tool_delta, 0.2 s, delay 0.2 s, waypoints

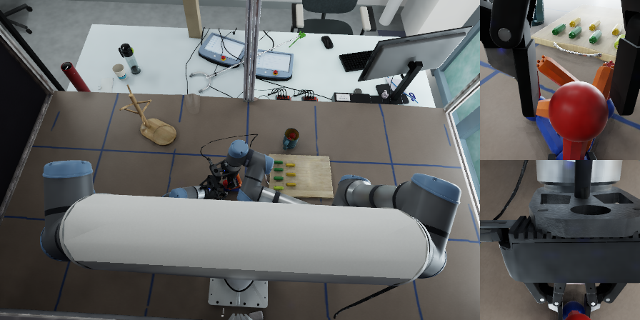R -56 1378 550, -19 98 -9, -45 -1 89, 49. L -61 1469 546, 69 63 36, 46 0 -89, 34. Camera 1489, 1 90 44, 100 -1 0

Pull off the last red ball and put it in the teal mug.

R502499507500500500501 L496500501500499500466
